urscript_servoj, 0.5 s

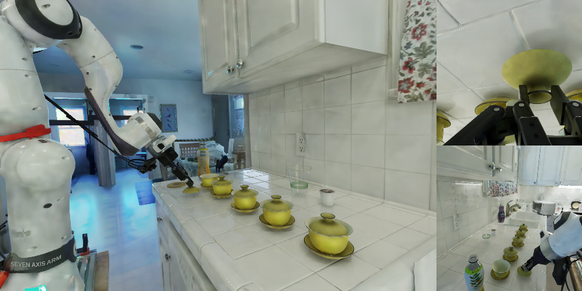R joints 24 -9 9 -150 -61 146 107, 440 194 56, 53 -28 -80, 40 91 -5, 28. Camera 149 -623 280, 47 88 -9, 88 -47 -5
servoj([0.4198, -0.1575, 0.1498, -2.6261, -1.0730, 2.5463, 1.8677])
rq_move(174)

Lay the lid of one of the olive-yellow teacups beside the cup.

servoj([0.4061, -0.1091, 0.1544, -2.6315, -1.1724, 2.6006, 1.9762])
rq_move(255)
